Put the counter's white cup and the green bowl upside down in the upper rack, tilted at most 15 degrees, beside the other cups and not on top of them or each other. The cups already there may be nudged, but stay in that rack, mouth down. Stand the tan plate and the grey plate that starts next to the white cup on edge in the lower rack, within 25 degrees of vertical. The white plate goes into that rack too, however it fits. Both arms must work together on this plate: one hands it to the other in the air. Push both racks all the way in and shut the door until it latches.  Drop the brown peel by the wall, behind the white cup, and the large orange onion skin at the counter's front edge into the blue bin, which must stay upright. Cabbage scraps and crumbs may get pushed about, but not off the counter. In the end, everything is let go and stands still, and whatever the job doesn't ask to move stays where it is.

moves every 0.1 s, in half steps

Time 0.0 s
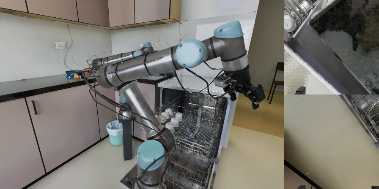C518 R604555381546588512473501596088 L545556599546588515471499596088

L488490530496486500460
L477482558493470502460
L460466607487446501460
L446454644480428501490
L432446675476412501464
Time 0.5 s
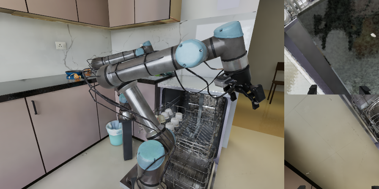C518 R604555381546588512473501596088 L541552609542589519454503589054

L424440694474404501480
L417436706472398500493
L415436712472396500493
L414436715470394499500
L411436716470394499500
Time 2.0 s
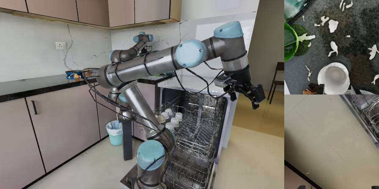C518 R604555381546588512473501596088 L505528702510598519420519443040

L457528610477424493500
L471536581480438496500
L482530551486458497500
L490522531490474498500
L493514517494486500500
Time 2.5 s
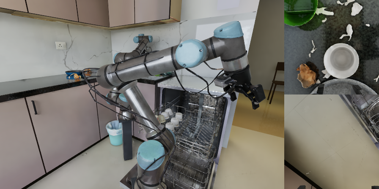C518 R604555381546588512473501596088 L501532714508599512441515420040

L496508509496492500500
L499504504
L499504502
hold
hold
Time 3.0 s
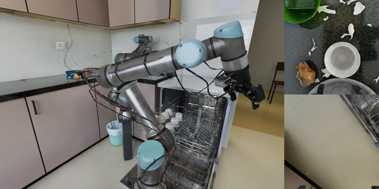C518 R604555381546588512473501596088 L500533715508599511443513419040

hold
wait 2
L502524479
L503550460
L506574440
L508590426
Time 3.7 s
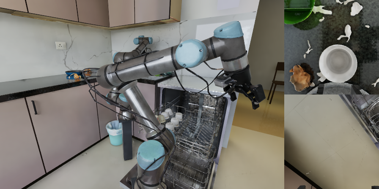C518 R604555381546588512473501596088 L501538711508599510444513418040

L507588428
L505582433
L504558452
L502536468
L501518481
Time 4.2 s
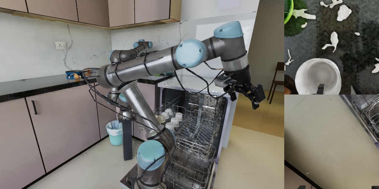C518 R604555381546588512473501596088 L501549703508599510443513419040

L502508490
L500502494
hold
hold
hold
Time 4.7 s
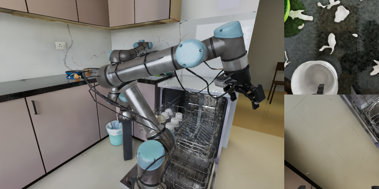C518 R604555381546588512473501596088 L501550702508599511443513419040

hold
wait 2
L502522505
L503548508
L505564509
L505572509
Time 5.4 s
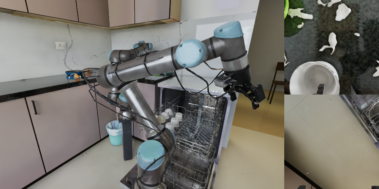C518 R604555381546588512473501596088 L502553703508599511443513419040

L504556506
L503538503
L501522503
L500512500
L500506500
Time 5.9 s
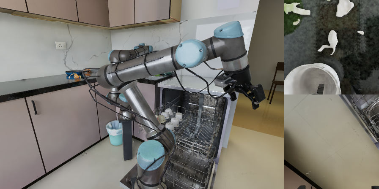C518 R604555381546588512473501596088 L502559703508599511443513419040

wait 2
L500496500
L500496500
L500496500
L500496500
hold
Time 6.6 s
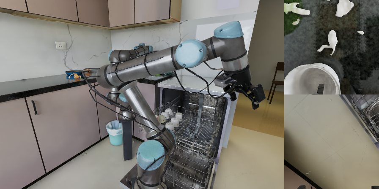C518 R604555381546588512473501596088 L502559703508599511443513419040

hold
hold
hold
hold
L500502500500500500460
L500500500500500500460
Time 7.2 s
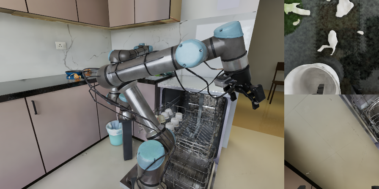C518 R604555381546588512473501596088 L502559703508599511443513419040

L500500500500500500460
hold
L500500500500500500472
L500498500500500500487
L500474500500500500492
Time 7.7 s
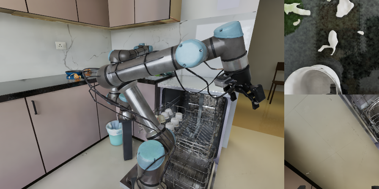C518 R604555381546588512473501596088 L502559703508599511443513419009

L500448500500500500492
L500420500500500500492
L500402500
L500406500
L500414500
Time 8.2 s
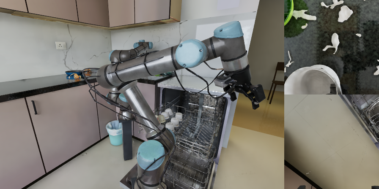C518 R604555381546588512473501596088 L502548703508599511443513419009

L500438500
L500460500
L500478500
L500488500
L500494500
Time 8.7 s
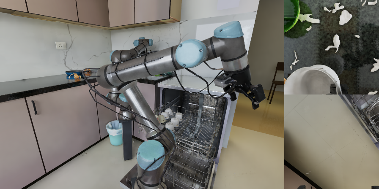C518 R604555381546588512473501596088 L502542703508599511443513419009

hold
hold
hold
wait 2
R490496531502496494500 L503486486500518494492
R479494560504494489500 L508470475498534489492
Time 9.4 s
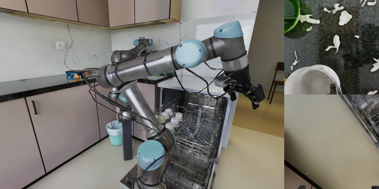C518 R603555382546588512473501596088 L503541703508599511442514420009

R461488611510488480500 L516456442495560479492
R447484651515484474500 L522444412491580473492
R433480682519478467500 L530448379487598467492
R425478703523474462500 L538454354486608464492
R416476714529470460500 L543466330483612461492
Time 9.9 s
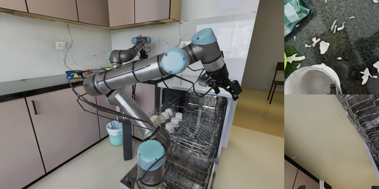C518 R596552404557579523464498593088 L506535689524597498416520449009

R412474719533466459500 L546478316482614459492
R406472723538462459500 L549488302481614456492
R402470724539460460500 L552496295479614455492
R398470722543456461500 L553502287478614453492
R394470723546452460500 L555504281475612449492
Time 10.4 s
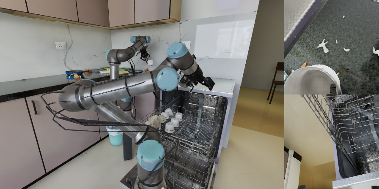C518 R583548437565559548446491584088 L514534660535589470407537500009

R390468721549448461500 L557506277472608446492
R386470720551446462500 L558508274469606443492
R382470718553444463500 L559508272464600439492
R381470717552442465500 L558508269460598437492
R378470714553442463500 L558508269456594436492
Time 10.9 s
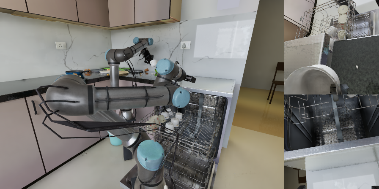C518 R568543471556530577423486562088 L523536627533570436434565537009

R376470713555442464500 L558508269455592435492
R375472711555442464500 L558508269453590434492
R373474710558444462500 L557508271453588434492
R376476701557446464500 L555508281452582436492
R380476691557450464500 L551508292453578439492
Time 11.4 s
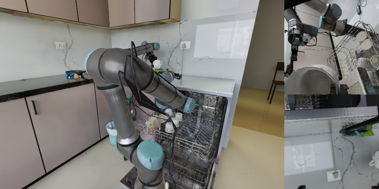C518 R551538502533497594406489533088 L532537593515543411480590539009

R393482671553456469500 L544508315458568447492
R402486651548460471500 L540508337462560453492
R420490621539468477500 L531508366470550462492
R435494599533474481500 L525506392476540469492
R455496566522482487500 L516504425483528478492
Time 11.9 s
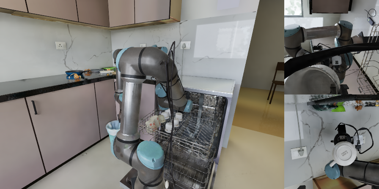C518 R538536524513471595401498512088 L538538569494524403512596524009

R471498540514488491500 L509502454488516487492
R485500522509494495500 L506502474494508493492
R491500512 L503502488497504497492
R496500505 L502502494
hold
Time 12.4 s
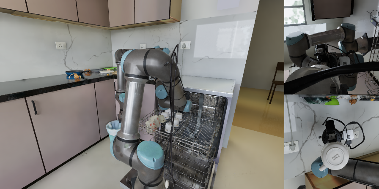C518 R535536528508466594400500509088 L539538565490521403517597519009

hold
hold
hold
R504500527
R506500556
R510500590
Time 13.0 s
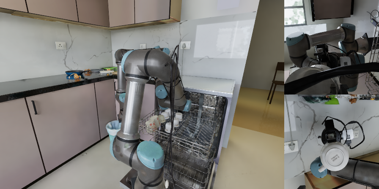C518 R535535530508466594400500509088 L539539565489521403517597519009

R512500617
R512498623
R513496621
R510490611
R510486601
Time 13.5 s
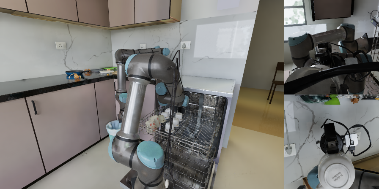C518 R537535548508466594400500509088 L539539565489521403517597519009

R509480592
R507476586
R507478576
R505480564
R503486546
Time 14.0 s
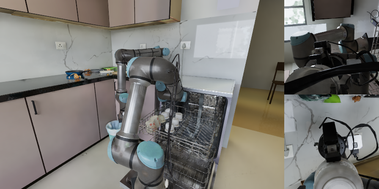C518 R538532560508466594400500509088 L539539565490521403517597519009

R504490529
R502496516
R501498509
R500500504
hold
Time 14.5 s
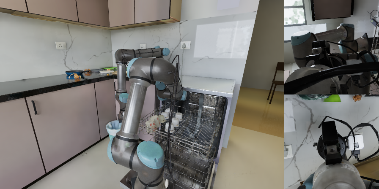C518 R538531563508466594400500509088 L539539565490521403517597519009

hold
hold
R500500500500500500460
R501500498500500500460
R501500498500500500460
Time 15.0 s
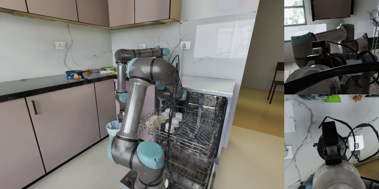C518 R538531563508466594400500509084 L539539565489521403517597519009

hold
R501500498500500500460
R500500500500500500460
R500500500500500500460
R500500500500500500460
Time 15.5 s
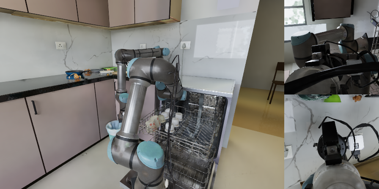C518 R538531563508466594400500509071 L539539565489521403517597519009

hold
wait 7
L500498500500500500527
L499498502500500500527
L499498502500500500527
L499498502500500500527
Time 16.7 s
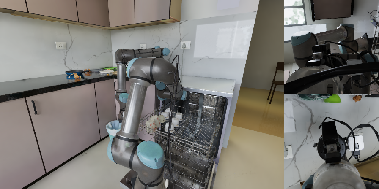C518 R538531563508466594400500509071 L539538565489521403517597519024

L503494531500500500518
L507488559
R497510469497500501490 L511486599509494493500
R495522440 L512482629518488486500
R498542400483502506490 L510486667540476470500
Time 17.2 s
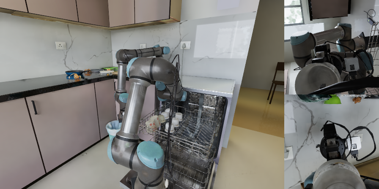C518 R538532560508467594400500509071 L540536575492525403520595523035

R501556371470504512490 L508490699557464458500
R514580344450510519490 L503496722572456449500
R523602326432512525490 L499498738581452441500
R533620316420516529490 L496498746586450439500
R541634308412516532490 L492498750588450440500
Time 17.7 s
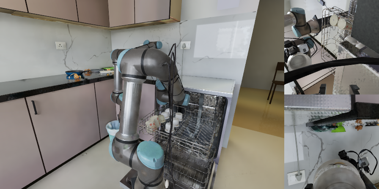C518 R541544538515494599401493515071 L541536607522555419534573559035

R549644304410518533490 L491498754588450440500
R551652303411518536490 L488498755588452440500
R554654302411518536490 L486498755585454441500
R554656302413518537490 L485496754585454441500
R553654304415518537490 L483496753585456443500
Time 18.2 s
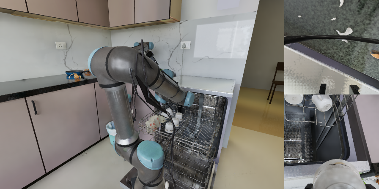C518 R550566509521543588405486529071 L540536645558570459531528591035

R553654304416516538490 L481494752585456443500
R551652303416514538490 L481494746584458445500
R551650303416514538490 L480494739581460446500
R550650305417512541490 L494508714572466453500
R550648307417510543490 L507524690564470458500
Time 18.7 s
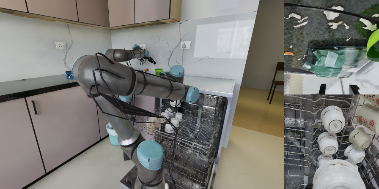C518 R559589480515579559411484544071 L538536682581558502512480597035

R547646319420508544490 L529548645547478469500
R543644330423508543490 L550568608532484478500
R535636355430506541490 L556574571518490486500
R528628378437504540490 L558574544509494493500
R521610407448504533490 L544556524506498496500
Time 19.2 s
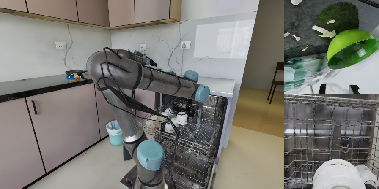C518 R565611457497597524417484554070 L544544698586547518500463593035

R515594433457502528490 L530538512
R510566457471502519490 L517524505
R508542475482500512490 L510514502
R505522487491500505490 L506510500
R502510494 L504508500
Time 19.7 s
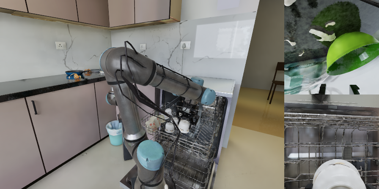C518 R567620450487599510419484556070 L547547699587546519500462593035

R503504497 L502504501
hold
hold
hold
hold
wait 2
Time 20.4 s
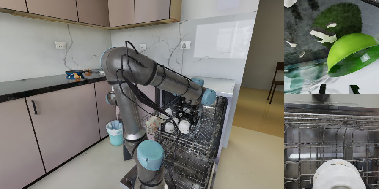C518 R567621450487599509419484556070 L548548699587546519500462593035

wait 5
R497528501 L516512498
R497556503 L531524497
R496588505 L541540499
R496610505 L549558502
R496610505 L545562505
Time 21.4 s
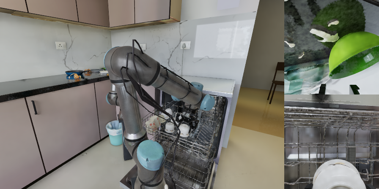C518 R567629450488599509419485556070 L551551699587546519500462592035

R496604505 L541560505
R497588503 L530546505
R497576501 L520534504
R497564501 L512522503
R497554501 L506514500
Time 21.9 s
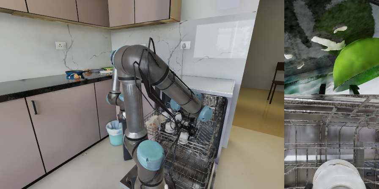C518 R567642450488599509419485556070 L555556700587546519500462592035

R497540501 L504510501
R497526501 L502508501
R500514500 L502508501
R500508500 L502506501
R500504500
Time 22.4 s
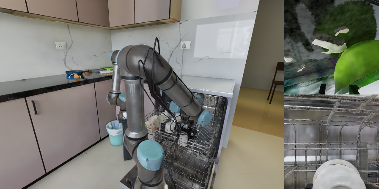C518 R566646450488599509419485556070 L556558700587546519500462593035

hold
hold
hold
hold
R500498500499500502517 L500498500500500500465
R500498500499500502517 L500498500500500500465
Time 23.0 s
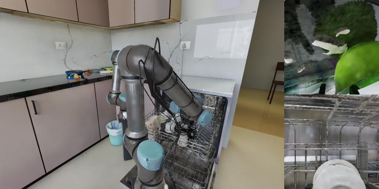C518 R566647450487599509419484556070 L556558700587546519500462593035

R500498500499500502517 L500496500500500500465
R500496500500500500517
R505472498500500500517 L500496500500500500477
R508450497501500498505 L500496500500500500492
R510422495 L500496500500500500495
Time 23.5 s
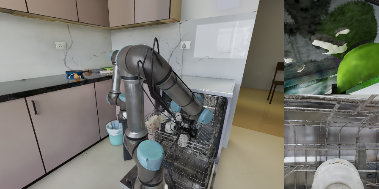C518 R566644450487599509419484556087 L556558700587547519500463593005

R511404494 L498496499500500500495
R506374496 L498474499500500500495
R501348498 L498452499
R504326491 L500432500
R506312479 L500418500
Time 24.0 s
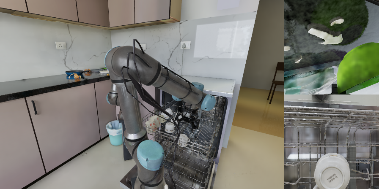C518 R568625450487599509419484556087 L556553700587547519500463593005

R528320444504502495500 L500422500
R547332413507502492500 L500428500
R568350381512502492500 L500448500
R581364358513502490500 L500466500
R591376344515502489500 L500482500
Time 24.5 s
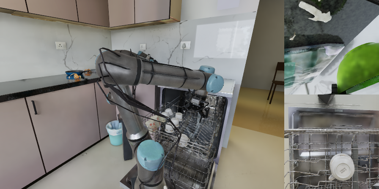C518 R575601436490599513419484557087 L556543700587547519500463593005

R596382336515502489500 L500492500
R595390340515504489500
R590396346513504488500
R580408362513502490500
R571418378511502489500 L500504500
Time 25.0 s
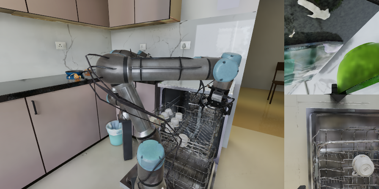C518 R589584413495598521419484557087 L556542700587547519500463593005

R558434400508502490500 L500504500
R549446418507502492500 L500504500
R533464444504500495500 L500504500
R520478465
R512488481
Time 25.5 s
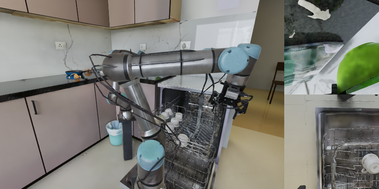C518 R596577402499597524419485557087 L556543700587546519500462593005

R506494491
R504498495
hold
hold
hold
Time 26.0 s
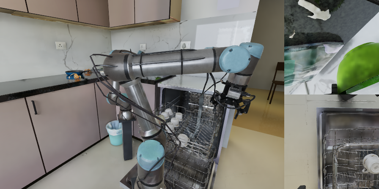C518 R597576401499597524419485556087 L556543700587546519500462593005

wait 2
L499478476505496510495
L497456454511492521495
L491438402520488538495
L485428357525486551495
L480440316527488558495
